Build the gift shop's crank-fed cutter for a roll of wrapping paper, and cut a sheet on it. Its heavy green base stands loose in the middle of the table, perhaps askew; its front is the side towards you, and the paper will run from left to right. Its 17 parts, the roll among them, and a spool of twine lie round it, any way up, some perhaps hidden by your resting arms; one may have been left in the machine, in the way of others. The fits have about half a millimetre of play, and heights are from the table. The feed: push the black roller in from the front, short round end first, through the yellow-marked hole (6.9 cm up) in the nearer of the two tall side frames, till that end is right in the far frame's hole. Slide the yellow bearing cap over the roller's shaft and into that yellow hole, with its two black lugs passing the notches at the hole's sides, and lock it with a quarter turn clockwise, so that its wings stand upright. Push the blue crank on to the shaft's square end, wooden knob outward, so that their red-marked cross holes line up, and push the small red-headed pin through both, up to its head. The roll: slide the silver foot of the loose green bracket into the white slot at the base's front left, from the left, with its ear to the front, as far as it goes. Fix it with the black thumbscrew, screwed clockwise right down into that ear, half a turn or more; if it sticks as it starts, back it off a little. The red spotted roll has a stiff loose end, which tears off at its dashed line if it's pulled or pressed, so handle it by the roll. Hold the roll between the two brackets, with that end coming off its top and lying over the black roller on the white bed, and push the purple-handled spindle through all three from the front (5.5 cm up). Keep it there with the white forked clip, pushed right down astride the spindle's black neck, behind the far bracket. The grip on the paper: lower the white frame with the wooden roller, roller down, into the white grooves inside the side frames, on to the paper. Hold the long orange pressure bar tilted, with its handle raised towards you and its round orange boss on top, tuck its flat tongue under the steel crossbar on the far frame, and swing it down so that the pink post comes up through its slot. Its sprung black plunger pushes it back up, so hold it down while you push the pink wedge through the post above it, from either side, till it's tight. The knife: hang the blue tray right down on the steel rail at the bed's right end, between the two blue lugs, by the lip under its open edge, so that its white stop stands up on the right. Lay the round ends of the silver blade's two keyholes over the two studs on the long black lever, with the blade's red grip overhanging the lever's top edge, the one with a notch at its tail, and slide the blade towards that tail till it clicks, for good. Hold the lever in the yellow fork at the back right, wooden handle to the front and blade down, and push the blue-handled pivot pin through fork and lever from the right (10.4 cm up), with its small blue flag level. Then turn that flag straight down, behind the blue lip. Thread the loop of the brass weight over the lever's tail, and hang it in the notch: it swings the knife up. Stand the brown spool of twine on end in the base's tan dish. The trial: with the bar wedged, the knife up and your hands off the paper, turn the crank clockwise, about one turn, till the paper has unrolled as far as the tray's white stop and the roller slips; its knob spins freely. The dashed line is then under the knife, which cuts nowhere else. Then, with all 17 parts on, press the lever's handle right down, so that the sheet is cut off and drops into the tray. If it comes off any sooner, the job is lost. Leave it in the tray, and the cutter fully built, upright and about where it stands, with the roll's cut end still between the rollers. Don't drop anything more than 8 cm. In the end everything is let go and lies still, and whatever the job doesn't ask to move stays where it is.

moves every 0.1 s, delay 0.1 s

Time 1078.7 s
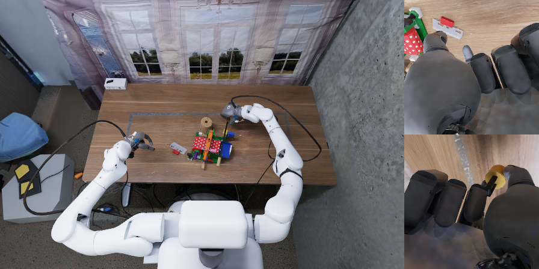C561 R547814451521597515553501415028e596738347 L440790393541589481457537582031e387734282

R496500494500503498490
R496501493500503498490
R497501494
R498501494
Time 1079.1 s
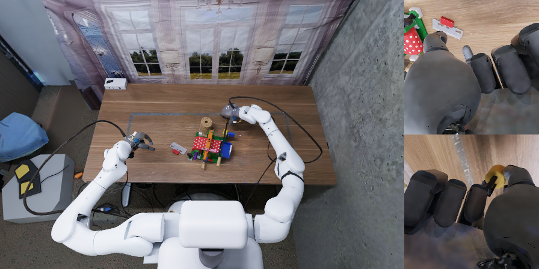C561 R546814450524596514549500413028e598740344 L440790393541589481457537582031e387734282

R499501496
R500501496
R499501497
hold
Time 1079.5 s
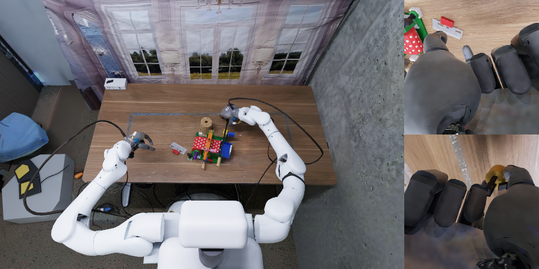C561 R546814448525596514549500413028e599741343 L440790393541589481457537582031e387734282

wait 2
R500501499
R500501497501501501490
R500501496
R500502495
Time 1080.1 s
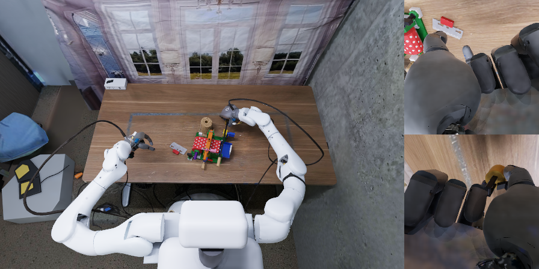C561 R546814448524596515549501413028e600742342 L440790393541589481457537582031e387734282

R499501496
R499500497
R499500497
R500501497
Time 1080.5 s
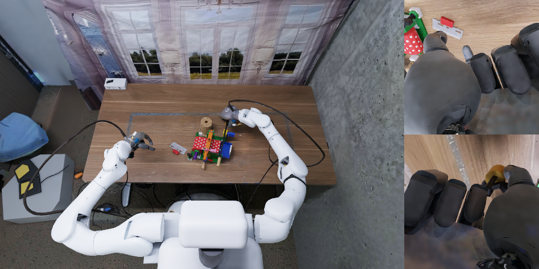C561 R545814446524596515549501413028e601743341 L440790393541589481457537582031e387734282

R500501496
R499501496
R499501497
hold
